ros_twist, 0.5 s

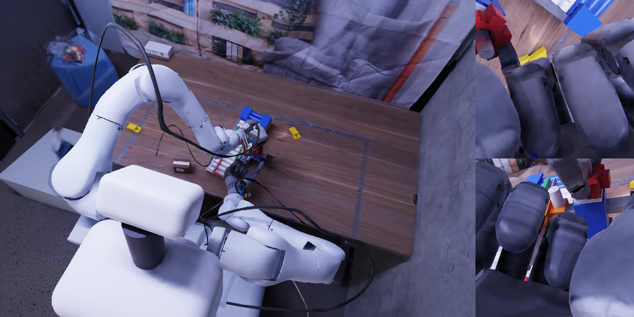R 461 -79 127, 94 -27 22, -35 -80 49, 64, tips -59 -126 242, -54 -204 242, -19 -136 143, 4 -133 146, 21 -137 140. L 515 -72 129, 18 22 -96, 96 -25 12, 32, tips -82 146 216, -82 189 217, -35 142 113, -14 142 110, 7 145 107. Camera -170 -242 1221, 48 18 -86, 34 -94 0

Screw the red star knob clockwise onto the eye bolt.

right_twist: {linear: {x: 0.000, y: 0.000, z: 0.000}, angular: {x: 0.00, y: 0.00, z: 0.00}}
right_gripper: {position: 0.066}
right_thumb: {thumb_x: 0.000, thumb_y: 0.000, thumb_z: 0.000}
right_index: {index_x: 0.000, index_y: 0.000, index_z: 0.000}
right_middle: {middle_x: 0.000, middle_y: 0.000, middle_z: 0.000}
right_ring: {ring_x: 0.000, ring_y: 0.000, ring_z: 0.000}
right_little: {little_x: 0.000, little_y: 0.000, little_z: 0.000}
left_twist: {linear: {x: 0.002, y: -0.001, z: -0.001}, angular: {x: 0.08, y: -0.01, z: -0.72}}
left_gripper: {position: 0.000}
left_thumb: {thumb_x: 0.000, thumb_y: 0.000, thumb_z: 0.000}
left_index: {index_x: 0.000, index_y: 0.000, index_z: 0.000}
left_middle: {middle_x: 0.000, middle_y: 0.000, middle_z: 0.000}
left_ring: {ring_x: 0.000, ring_y: 0.000, ring_z: 0.000}
left_little: {little_x: 0.000, little_y: 0.000, little_z: 0.000}
